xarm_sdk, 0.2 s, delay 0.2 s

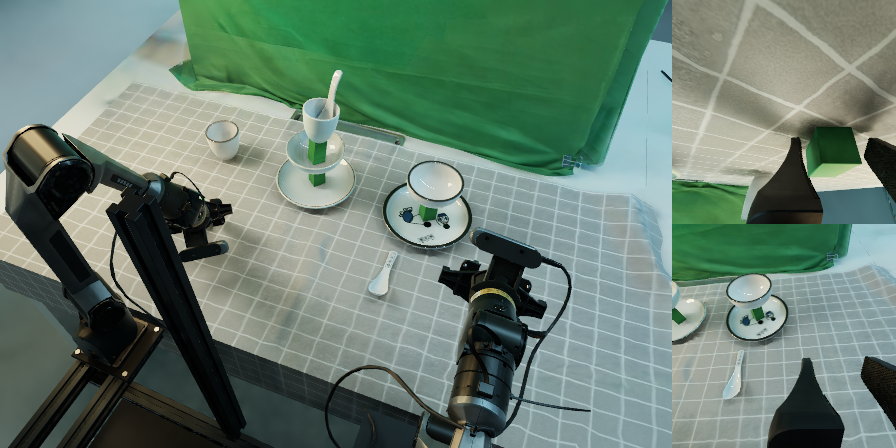R 231 -284 218, 81 4 -58, 1 -100 -6, 45. L 279 297 21, 47 33 -82, -58 81 0, 58. Camera -255 -230 875, 58 23 -78, 38 -92 0
right.set_servo_cartesian([231.4, -284.3, 218.1, -174.1, -54.4, -4.4])
right.set_gripper_position(387)
left.set_servo_cartesian([279.1, 297.4, 21.4, -180.0, 34.8, -144.5])
left.set_gripper_position(494)

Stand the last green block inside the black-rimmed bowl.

right.set_servo_cartesian([231.4, -284.2, 218.0, -174.1, -54.4, -4.4])
right.set_gripper_position(394)
left.set_servo_cartesian([279.1, 297.1, 21.1, -179.9, 34.8, -144.4])
left.set_gripper_position(150)
